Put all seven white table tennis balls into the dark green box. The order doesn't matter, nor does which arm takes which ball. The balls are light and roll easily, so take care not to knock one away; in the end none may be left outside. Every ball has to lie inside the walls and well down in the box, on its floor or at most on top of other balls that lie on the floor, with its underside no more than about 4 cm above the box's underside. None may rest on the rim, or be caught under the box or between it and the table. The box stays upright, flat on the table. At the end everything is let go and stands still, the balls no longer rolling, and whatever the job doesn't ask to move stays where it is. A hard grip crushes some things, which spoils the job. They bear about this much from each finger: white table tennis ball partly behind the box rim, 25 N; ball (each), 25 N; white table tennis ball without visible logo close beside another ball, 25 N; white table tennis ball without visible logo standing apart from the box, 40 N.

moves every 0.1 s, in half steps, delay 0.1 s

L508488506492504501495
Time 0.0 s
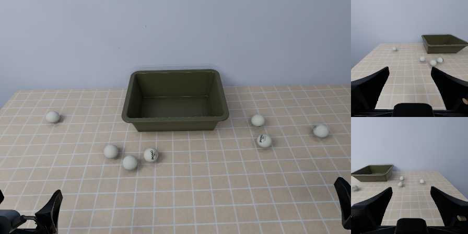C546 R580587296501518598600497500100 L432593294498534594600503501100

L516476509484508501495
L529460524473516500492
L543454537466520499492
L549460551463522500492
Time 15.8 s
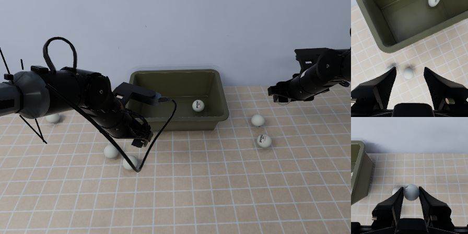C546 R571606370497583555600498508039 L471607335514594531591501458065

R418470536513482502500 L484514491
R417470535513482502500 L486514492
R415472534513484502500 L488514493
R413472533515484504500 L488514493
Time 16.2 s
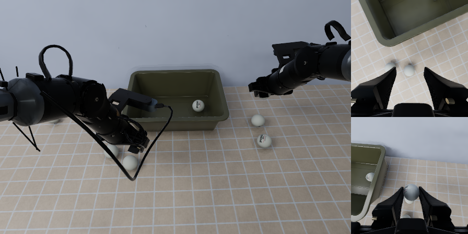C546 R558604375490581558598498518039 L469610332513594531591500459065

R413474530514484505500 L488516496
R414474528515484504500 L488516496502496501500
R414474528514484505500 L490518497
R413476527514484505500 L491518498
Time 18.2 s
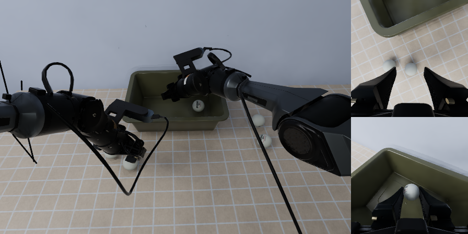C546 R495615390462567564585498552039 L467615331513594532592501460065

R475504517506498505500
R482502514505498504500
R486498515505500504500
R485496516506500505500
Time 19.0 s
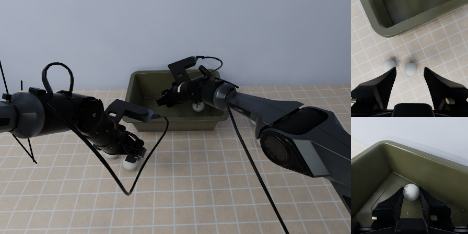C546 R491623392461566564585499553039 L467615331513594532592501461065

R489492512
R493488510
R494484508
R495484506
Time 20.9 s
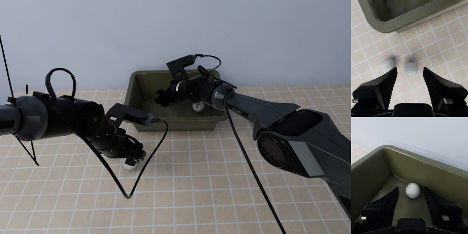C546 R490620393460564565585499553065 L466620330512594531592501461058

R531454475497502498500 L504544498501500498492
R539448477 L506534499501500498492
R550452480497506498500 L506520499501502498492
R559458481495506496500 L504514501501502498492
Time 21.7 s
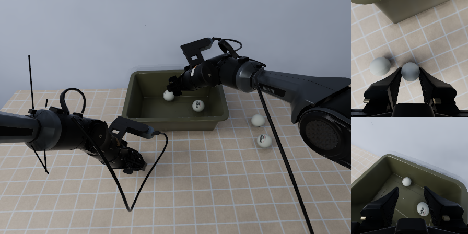C546 R503604386465568565587498549065 L466627330512594531592501462039

R570494482488510493500 L506488502500502500495
R573496482486510495500 L508476503498502499495
R575500483486510495500 L512448511498502499506
R572502484486510495500 L516422519
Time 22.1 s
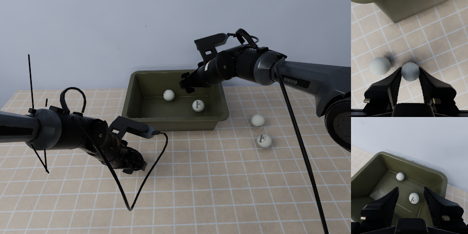C546 R514602384470572563590498545065 L466626329512595530592500461038

R552504487489508494500 L514428518
R548508486489506494500 L514426521501498498500
R548508486488508496500 L515422524
R551510485488508496500 L515418526
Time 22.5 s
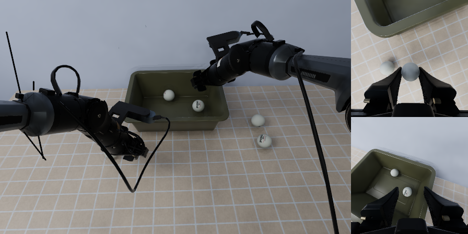C546 R521601382474575561591498541065 L468615333513595530593500462039

R558508486488510496500 L518416536500496500500
R562508484488510496500 L521418543500492500500
R551510485488508496500 L518436536500492500500
R555510483488510496500 L520454540497490500500
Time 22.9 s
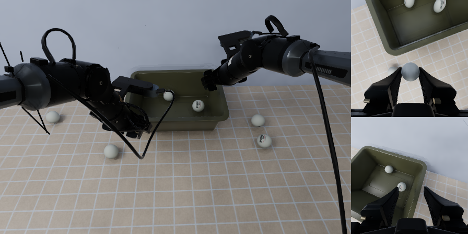C546 R529600380478578559593499537065 L471602341512594532594500466039

R562512481486510495500 L525466551496488502500
R569514477484512495500 L531476563496486502500
R575514476484512495500 L533484569496486502500
R575518473484512495500 L536500569496484502500
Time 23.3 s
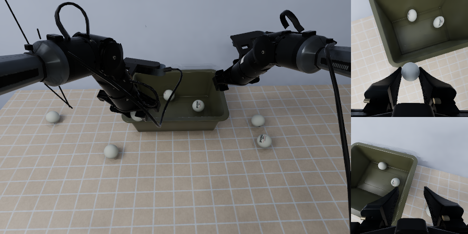C546 R539600378483582555595499531065 L475599351509594532596500473039

R571520471484512495500 L536510569497484500500
R568522468484512495500 L535522563499484502500
R568526468482512497500 L533528562499484502500
R567532467482512497500 L533538557499484502500
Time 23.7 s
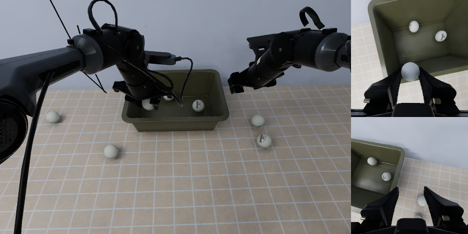C546 R549602374488586550597499525065 L481603363506595531598500482039

R565536466482512497500 L531544553499484502500
R554542468485510496500 L525548541499486502500
R543544472487508498500 L520546530499490502500
R533540475488506499500 L516538522500492500500
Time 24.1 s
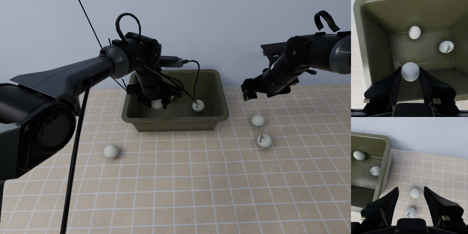C546 R557607369492589544598499519065 L484613370502595530600501490039

R524528485493504500500 L512520514
R516526492 L510512510
R512526494 L510508510
R509528494 L510510510
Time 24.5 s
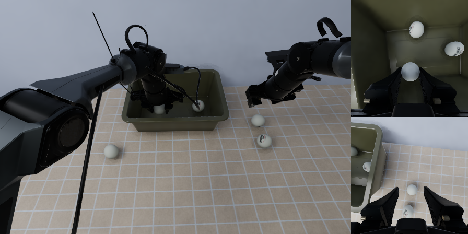C546 R560610368493590543598499518065 L485618371501596529600501493039

R509528494 L510512507
R509528494 L508514506
R509530494 L508514503
R508532493496502499500 L508516503
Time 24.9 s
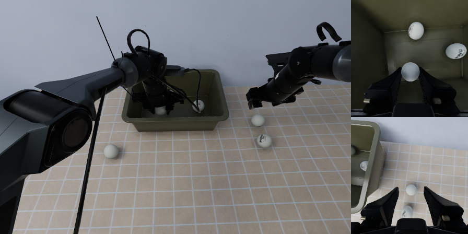C546 R561611368493590543598499518065 L485620372502595530600501493039

R508532493 L506514502502500501500
R508526493 L507508500
R506522492 L506502499
R506518495 L506498499
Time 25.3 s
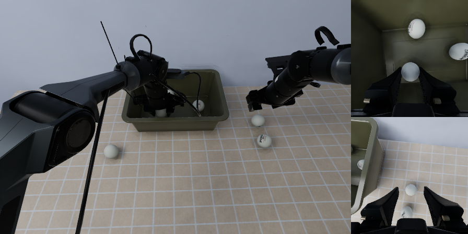C546 R561613367494590543598499518065 L486623373501595530600501493039

R506518495 L504496501
R506518495 L504496501
R506516495 L504494501
R505514496 L504494501
R504510498 L504496501
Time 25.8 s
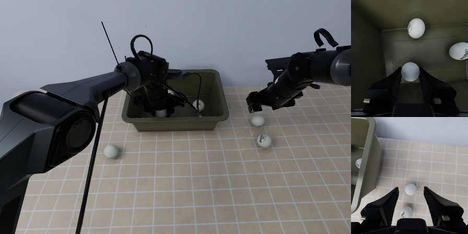C546 R561615367494591542598499517065 L486623372501595531600501493039

R501506498 L503496502
L502496501
L500496503
L502496501
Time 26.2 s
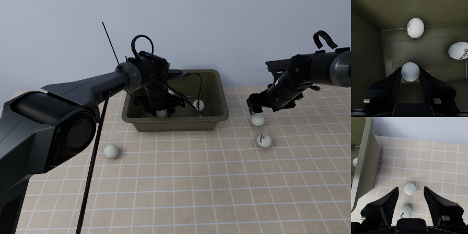C546 R562615366494591542598499517065 L486623372501595531600501493039

L502496501
hold
hold
L500496503
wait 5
R498520499500500500495 L498488496500500500527
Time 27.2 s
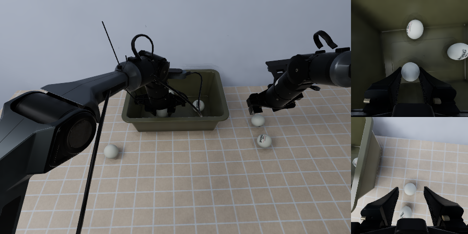C546 R562615366494591542599499517065 L486622373501595531600501493039

R497540498500500500495 L499476494501500498527
R497552498500500500492 L492448487501500498517
R495556496500500500492 L487426478502500497500
R494536498500498500492 L485442476
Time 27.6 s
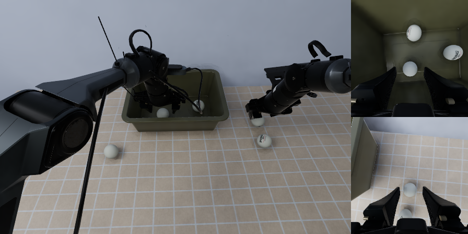C546 R562623366494591541599499516056 L486615372502594534600500493065

R494526501500498500492 L473448470500504500500
R494520501500498500492 L461452461497506500500
R494516501500498500492 L462462464497504500500
R496512499500498500492 L453466463497504500500
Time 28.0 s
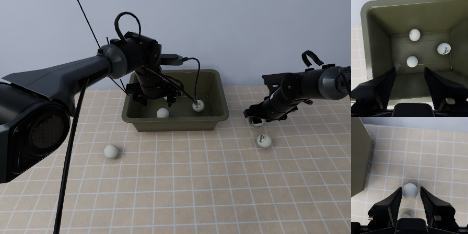C546 R562627366494591541599499516045 L482606368504594535599500490065

R496508499500498500492 L445472457497506500500
R496504499500498500492 L437482448497508500500
R496502499500498500492 L432488447498510499500
R494502498500498500495 L435498447498508499500
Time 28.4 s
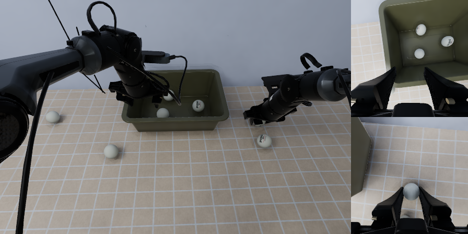C546 R562627366494591541599499516039 L473602360504594534599501487065

R494502498500498500495 L437506448498508499500
R494490501500498500506 L444512451500508497500
R494476501 L450514453500506497500
R490450507 L458516459501506498500
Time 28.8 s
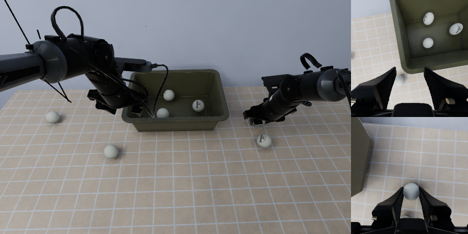C546 R562627366494591541599499516039 L463603352505594533598501482065

R483422512500496500500 L466516462
R485426514 L476512475
R475424517503494500500 L481510478
R465424517503492500500 L483512480
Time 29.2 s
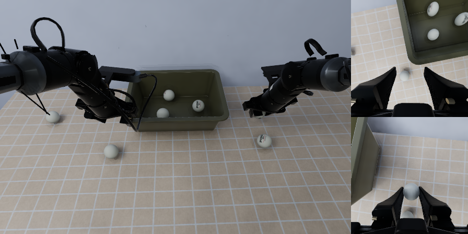C546 R559618368493591541598499518039 L459604348506594533598501480065

R465428517503492500500 L483512480498502499500
R457428518504490501500 L483514480
R446430519504488501500 L481516478
R434436521503486500500 L482516477
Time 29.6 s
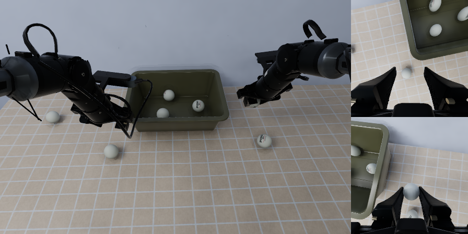C546 R552608372491590543597500522039 L456606345506594533598501479065

R429446522503484500500 L483518480
R424462518503484500500 L486516482
R421472516501484498500 L488516483501500498500
R419478515503484500500 L489516484
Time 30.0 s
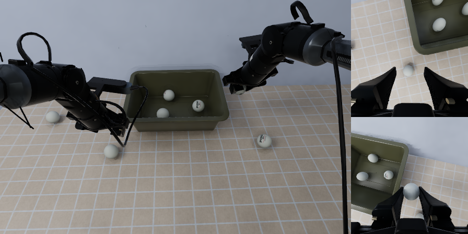C546 R540602376486589544595500531039 L454608342506594533598501479065

R419482512503484500500 L488516486
R419488512503484500500 L490518487
R419492512503486500500 L490518487
R418500509503486500500 L490520490
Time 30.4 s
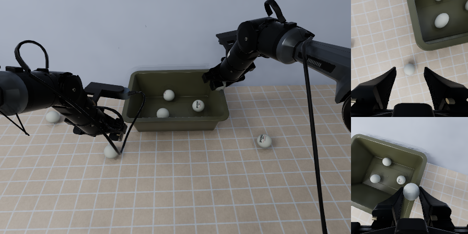C546 R526601379482588544592500539039 L453611341506594533598501478065

R420506508503486500500 L492520491
R424516508503486500500 L495522494498500499500
R427524511503488500500 L496524495
R435534514503490500500 L496520495
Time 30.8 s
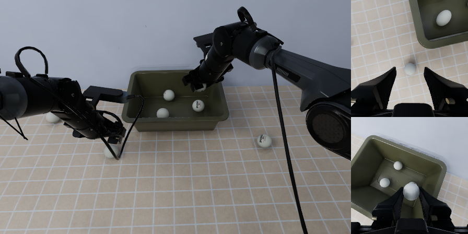C546 R512604380477587544589500547039 L452612341507594534597501478065

R440542513501492498500 L495520494
R453546513501494498500 L496518492
R466544512 L496516492
R479536512501498498500 L496516492
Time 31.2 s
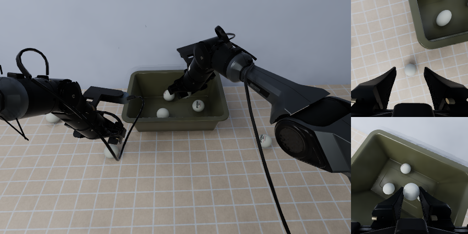C546 R503614382475587542586500551039 L452613341507594535597501477065

R488516509 L496516492
R494510508 L496512492
R496506509 L498508496
R496508509
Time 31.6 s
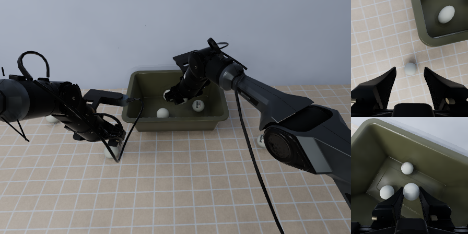C546 R501619383476587542586500551039 L452615340507594533598500478065

R496508509
R494506508
R494502511
R493500512506498502500
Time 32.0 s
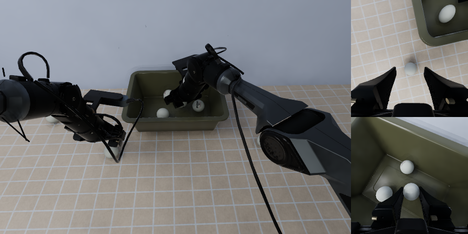C546 R501623383476588541586500551039 L452615340507594533598500478065

R494498511506500502500
R496494509
R497490508
R499492504
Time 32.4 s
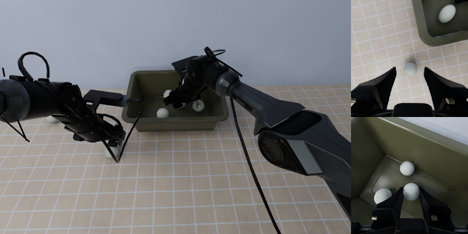C546 R500624384475587542586500551039 L452615340507594533598500478065

R499492504
R499488504
R499488504
R499490504
R498490503
R498490503
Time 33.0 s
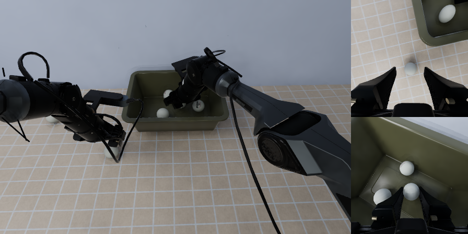C546 R500624384475587543586499551039 L452615340507594533598500478065

R499492502
hold
hold
hold
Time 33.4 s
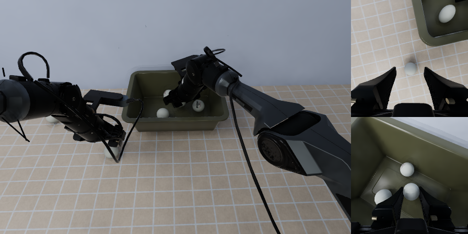C546 R500623385475587543586499551039 L452615340507594533598500478065

R502486497500500500528 L500520497500500500495
R505474494500500500528 L499542494500500500495
R517452488498500499517 L500554493500500500492
R527436480 L502556494500500500492
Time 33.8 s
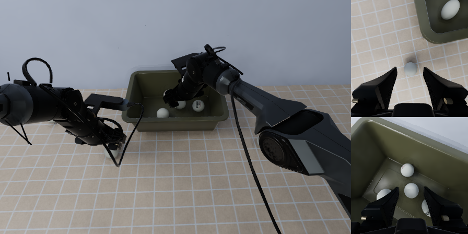C546 R500619384475586544586499551065 L451620339507594532598500478059

R528450483 L503536500502500501492
R542454481497504498500 L502526501503500500492
R555456476495506496500 L502520501503500500492
R549470481494506498500 L503516500502502501492
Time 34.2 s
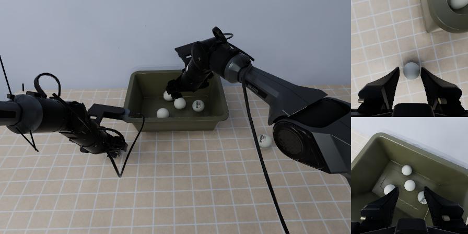C546 R505610381476587543587499550065 L451626339507594533598501479047

R554468485497506498500 L503512500500502500492
R563470482497508498500 L503508500500502500492
R576476474497510498500 L503504500500502500492
R582478474497510498500 L503502500500500500492
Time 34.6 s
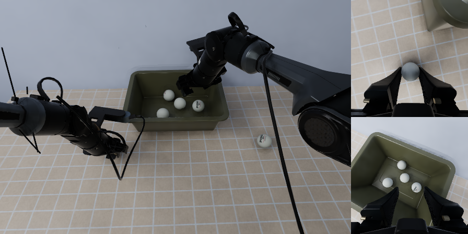C546 R514604377479588543589499546065 L451627339507594533598501479039

R585486473498512499500 L504502498500500500495
R584494470496512499500 L502504497500500500495
R582502466496512499500 L502490497500502500506
R582506464496510499500 L504476498
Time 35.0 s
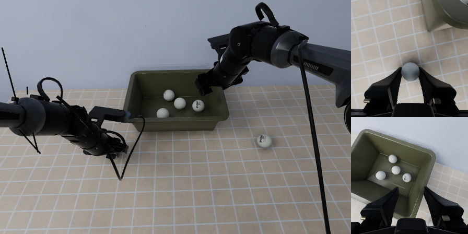C546 R527601372483589543592499539065 L451627339507594534598501479038

R577510460497510498500 L507448498
R573514459498510499500 L510420500
R550512470497508500500 L511424506
R543512472497506500500 L514420511
